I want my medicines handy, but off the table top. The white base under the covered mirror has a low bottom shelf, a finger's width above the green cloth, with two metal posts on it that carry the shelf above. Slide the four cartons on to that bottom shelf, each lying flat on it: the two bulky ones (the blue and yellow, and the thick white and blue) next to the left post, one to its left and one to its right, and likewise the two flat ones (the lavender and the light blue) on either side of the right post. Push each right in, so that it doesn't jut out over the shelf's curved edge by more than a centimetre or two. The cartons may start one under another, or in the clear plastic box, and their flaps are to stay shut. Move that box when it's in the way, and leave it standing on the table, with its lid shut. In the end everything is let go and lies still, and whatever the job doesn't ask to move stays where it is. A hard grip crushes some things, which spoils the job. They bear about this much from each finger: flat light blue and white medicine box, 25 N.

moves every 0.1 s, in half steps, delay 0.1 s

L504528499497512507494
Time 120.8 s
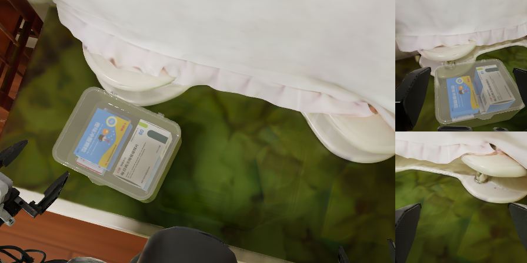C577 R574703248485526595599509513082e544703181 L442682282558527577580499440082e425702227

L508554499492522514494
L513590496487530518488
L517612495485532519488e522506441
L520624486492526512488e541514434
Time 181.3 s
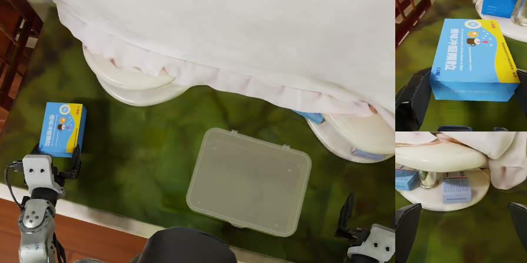C577 R587721268531520593595501468081e545708188 L433731297503540592600498497073e440709210

L639470470496484503490
L639496492505500503490
L640516510513514502490
L629532529518524499490
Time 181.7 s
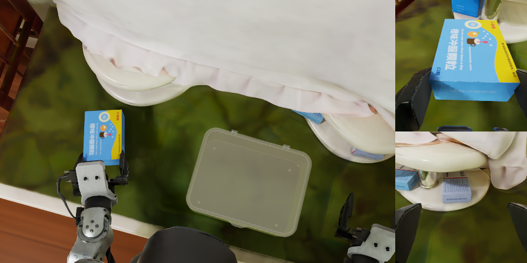C577 R587721268531520593595501468081e545708188 L456728294496542591600499504073e450712208

L621540532518528499490
L594534526516524497490
L572526518512518498490
L542510509508510497490
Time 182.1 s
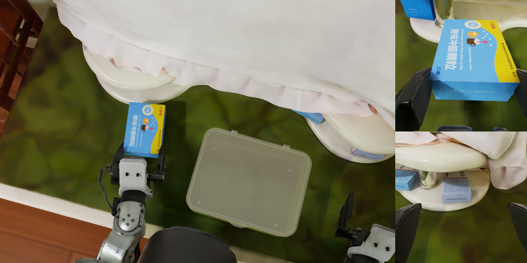C577 R587721268531520593595501468081e545708188 L474735299509534594600501491073e453715212

L525500502506506497490
L514492500
L512492500
L510492500
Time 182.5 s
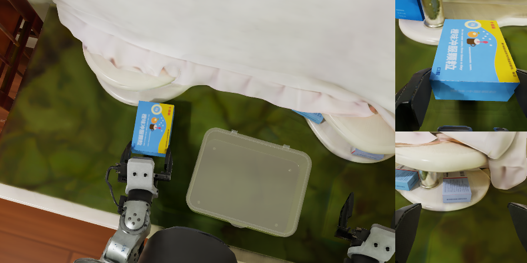C577 R587721268531520593595501468081e545708188 L476737300511532594599501488073e454716213

L510492500
L508494501
L506494501
L504496499
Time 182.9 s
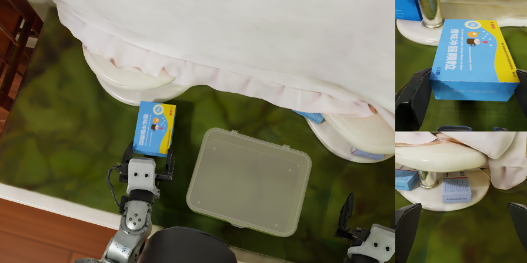C577 R587721268531520593595501468081e545708188 L477736300512532594599500487073e454716213

L502496500
hold
hold
hold
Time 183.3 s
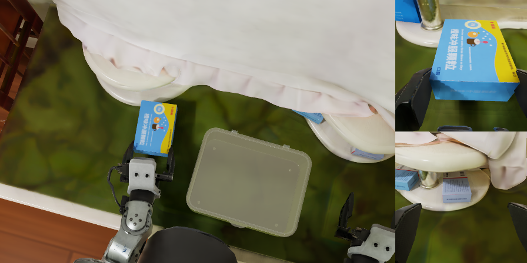C577 R587721268531520593595501468081e545708188 L478736300512531594599500487073e454716214

hold
L500500526498498498490
L503500550497496496490
L505508574495496497490
L504518583492498499490
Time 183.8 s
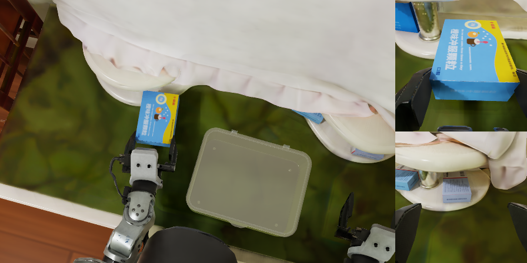C577 R587721268531520593595501468081e545708188 L479733306512529595599499487073e456718219

L505518590492498499490
L503520591492498499490
L500522583494498501490
L499520577494498501490
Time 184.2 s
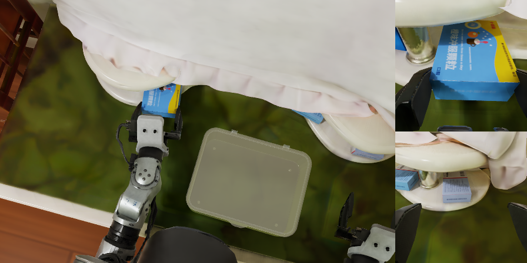C577 R587721268531520593595501468081e545708188 L482734323512530595599498488073e460721235

L499516563
L499510553
L499508543
L499504543
